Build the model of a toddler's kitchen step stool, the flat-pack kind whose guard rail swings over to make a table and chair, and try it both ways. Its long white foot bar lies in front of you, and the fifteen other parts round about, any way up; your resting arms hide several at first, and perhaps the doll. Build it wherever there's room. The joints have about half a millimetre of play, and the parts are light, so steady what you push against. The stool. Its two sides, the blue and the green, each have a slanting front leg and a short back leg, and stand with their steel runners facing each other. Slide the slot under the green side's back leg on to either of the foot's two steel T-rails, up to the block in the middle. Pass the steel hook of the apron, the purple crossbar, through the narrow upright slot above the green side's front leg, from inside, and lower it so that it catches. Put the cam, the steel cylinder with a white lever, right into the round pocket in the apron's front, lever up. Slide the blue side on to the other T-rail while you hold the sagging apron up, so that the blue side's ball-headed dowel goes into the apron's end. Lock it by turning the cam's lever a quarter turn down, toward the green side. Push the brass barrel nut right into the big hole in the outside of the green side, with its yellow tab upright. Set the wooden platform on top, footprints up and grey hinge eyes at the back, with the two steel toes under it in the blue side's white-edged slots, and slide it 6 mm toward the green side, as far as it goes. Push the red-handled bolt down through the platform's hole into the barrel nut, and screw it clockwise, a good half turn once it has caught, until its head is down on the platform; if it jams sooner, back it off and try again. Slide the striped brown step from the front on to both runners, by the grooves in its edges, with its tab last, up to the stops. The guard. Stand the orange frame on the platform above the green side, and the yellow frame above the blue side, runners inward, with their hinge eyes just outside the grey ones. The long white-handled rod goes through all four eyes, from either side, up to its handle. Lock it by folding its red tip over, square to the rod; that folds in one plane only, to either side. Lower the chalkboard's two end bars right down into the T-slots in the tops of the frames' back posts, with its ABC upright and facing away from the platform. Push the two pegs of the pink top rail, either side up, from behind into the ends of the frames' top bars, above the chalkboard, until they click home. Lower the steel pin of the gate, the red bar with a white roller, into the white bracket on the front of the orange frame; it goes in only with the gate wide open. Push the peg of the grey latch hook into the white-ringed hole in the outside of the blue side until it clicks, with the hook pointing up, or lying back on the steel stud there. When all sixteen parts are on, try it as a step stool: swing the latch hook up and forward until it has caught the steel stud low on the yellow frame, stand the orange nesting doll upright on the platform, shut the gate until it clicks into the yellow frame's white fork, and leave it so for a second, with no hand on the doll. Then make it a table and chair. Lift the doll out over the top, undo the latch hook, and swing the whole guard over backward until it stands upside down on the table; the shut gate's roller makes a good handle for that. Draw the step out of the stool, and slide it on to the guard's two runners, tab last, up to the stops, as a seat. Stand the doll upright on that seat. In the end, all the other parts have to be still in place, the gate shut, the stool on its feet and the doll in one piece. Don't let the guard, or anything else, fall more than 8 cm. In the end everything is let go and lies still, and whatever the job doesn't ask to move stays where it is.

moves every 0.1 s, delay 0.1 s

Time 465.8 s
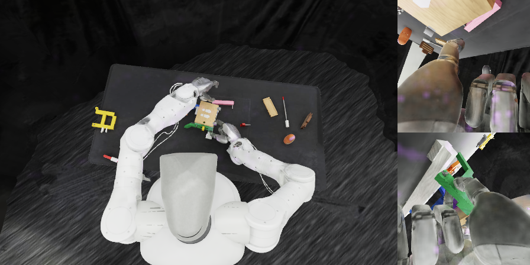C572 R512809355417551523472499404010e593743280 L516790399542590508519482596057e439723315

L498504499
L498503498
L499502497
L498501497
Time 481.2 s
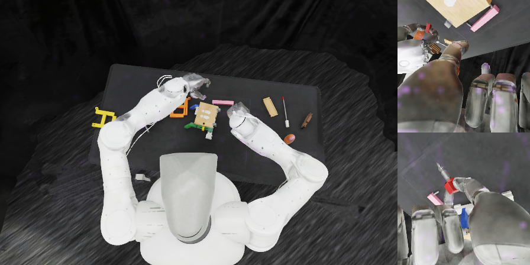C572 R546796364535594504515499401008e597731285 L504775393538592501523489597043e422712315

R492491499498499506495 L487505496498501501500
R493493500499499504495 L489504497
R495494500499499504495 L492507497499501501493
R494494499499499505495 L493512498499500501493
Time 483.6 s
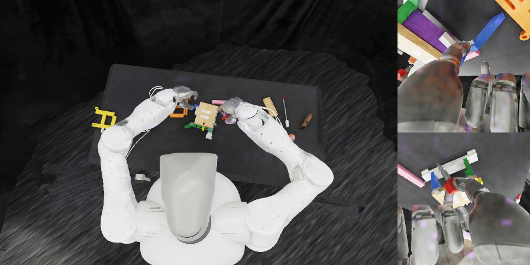C572 R528781361491600495525498403008e599728283 L489800390534594496525495597036e419722313

R491496499498499506495 L500503499
R488495498498499508495
R487495498498498509495
R487495498498498509495e499498502
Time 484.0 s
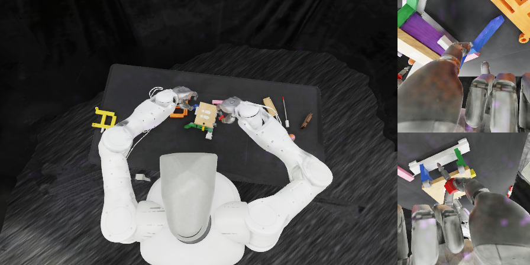C572 R523779361481598493527498404008e599729283 L489801390534594496525495597036e419723313

R492497499499499506495e500497502
R493498500499499506495
R489497499497499508495
R486496498497498509495
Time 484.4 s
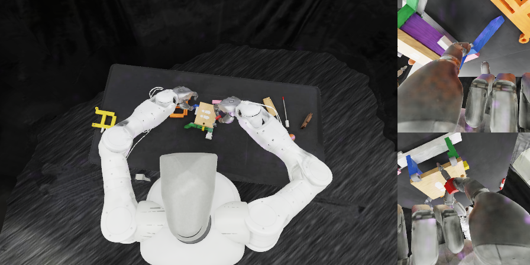C572 R519777360471595490529499404008e598729284 L489801390534594496525495597036e419723313

R487497498498498509495
R488499498498499509495
R488499499498499508495
R489499499498498507495
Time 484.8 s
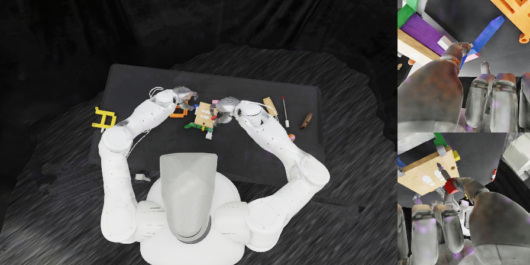C572 R514776360459590486531500405008e597731284 L489801390534594496525495597036e419723313

R490499499498498507495
R492500499498499506495
R494500499499500504495
R494500499499499504495
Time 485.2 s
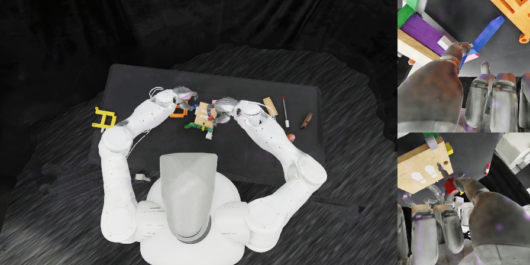C572 R510776359451586483533500406008e596733285 L489801390534594496525495597036e419723313

R494501499499499504495
R494501499499500504495
R494501499499499504495
R495501500499499504495
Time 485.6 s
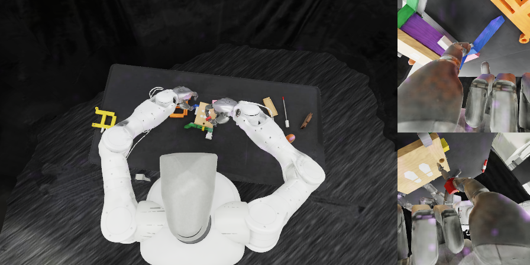C572 R508777359447583481534501406008e595734285 L489801390534594496525495597036e419723313

R496501500499500503495
R496501500500500503495
R496501500500499503495
R496501499
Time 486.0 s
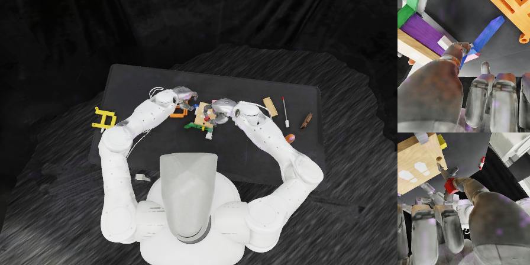C572 R506777359443580480535502406008e594736285 L489801390534594496525495597036e419723313

R496500499499500502495
R497501500499500503495
R497501500
R496501500500500502495
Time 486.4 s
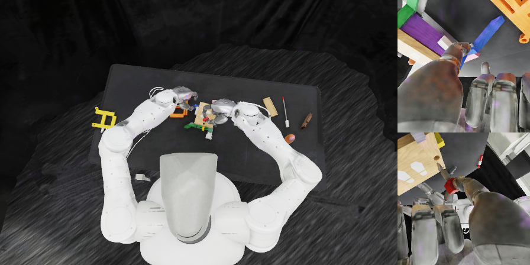C572 R505778359441578479536502407008e593737285 L489801390534594496525495597036e419723313

R496502500499500503495
R497502500
R497501500500499502495
R497501499
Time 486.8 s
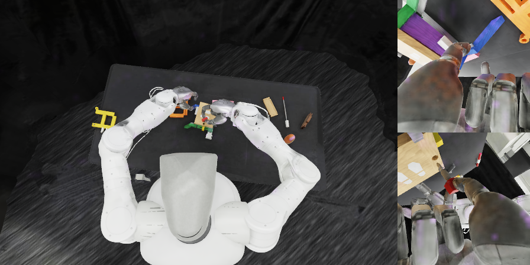C572 R504778359439576478536503407008e592738286 L489801390534594496525495597036e419723313

R498501499
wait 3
R500501501
R500503501
R500503501
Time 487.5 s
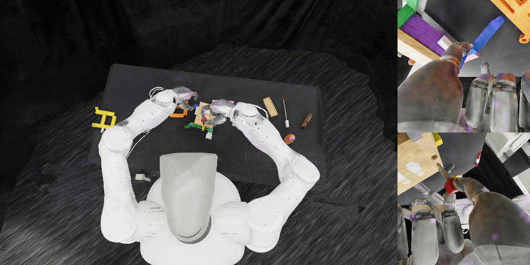C572 R503779359438575478537503407008e592738286 L489801390534594496525495597036e419723313

R499503500
R499502500
hold
hold
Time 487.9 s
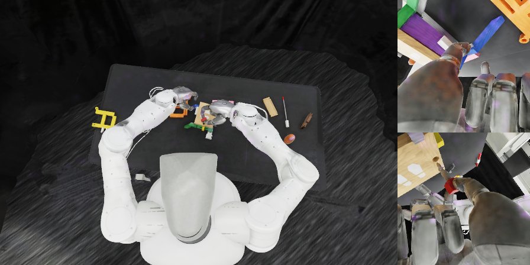C572 R503780359438575478537503407008e591738286 L489801390534594496525495597036e419723313

hold
R500502500
R500503500
R500503500499500501495
R501503500
R500504500
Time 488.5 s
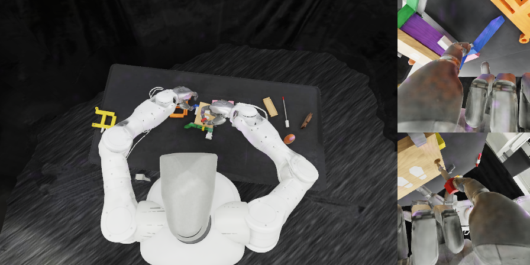C572 R503781359438575478537503407008e591739286 L489801390534594496525495597036e419723313

R500503500
R500503499
R500503500
R500504500
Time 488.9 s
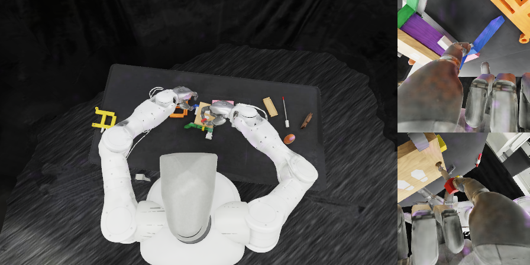C572 R503782359437575478536503407008e591739286 L489801390534594496525495597036e419723313

R500503500
R501503500
R500503500
R500502500
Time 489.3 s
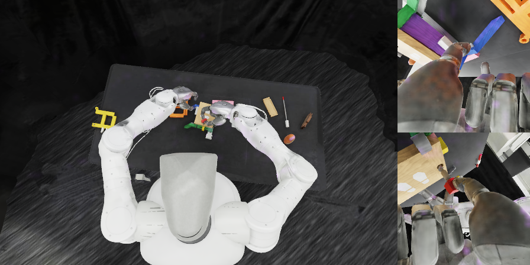C572 R503783359437575478537503407008e591740286 L489801390534594496525495597036e419723313

R501502499
R501502499
R501502500
R501502500
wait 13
R501502500
R500503499
R500503500
R500503500
R501504500
R501504500
R502504500
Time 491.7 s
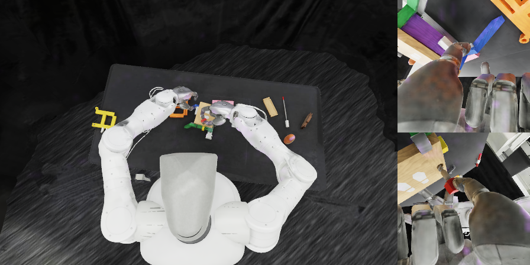C572 R503783359436574478537504407008e590740286 L489801390534594496525495597036e419723313

R502505499
R502505499
R502505499
R501506499
R501506499
R501507499
R501507499
R502507500
R502508500
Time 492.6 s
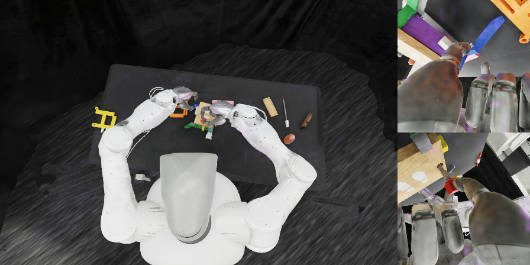C572 R502783359436574478537505407008e590740286 L489801390534594496525495597036e419723313

R503508499
R503508499
R503509499
R503509498
R502509498
R502510498
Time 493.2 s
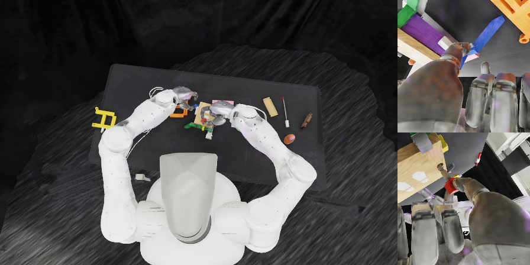C572 R502783359435573478537505407008e590740286 L489801390534594496525495597036e419723313

R502510499
R502511500
R502511500
R502512500
R503512500
R503512499
R500500500500500500495
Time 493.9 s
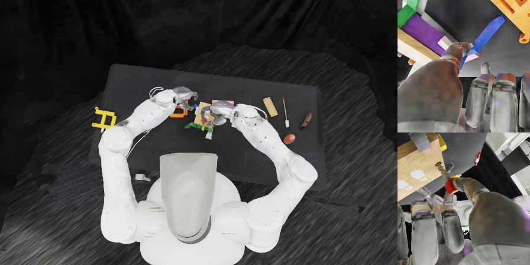C572 R503783359435573478537505407008e591740286 L489801390534594496525495597036e419723313

R500500500
R497501501
R497499501
hold
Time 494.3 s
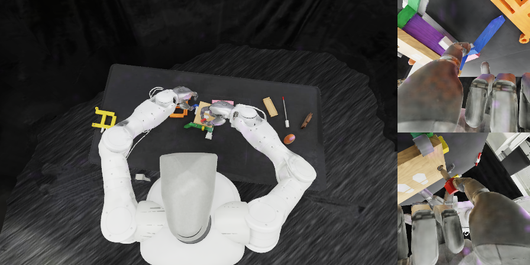C572 R502784359435573478537505407008e590740286 L489801390534594496525495597036e419723313

hold
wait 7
R501500500499499500495
hold
R501500500499496501495
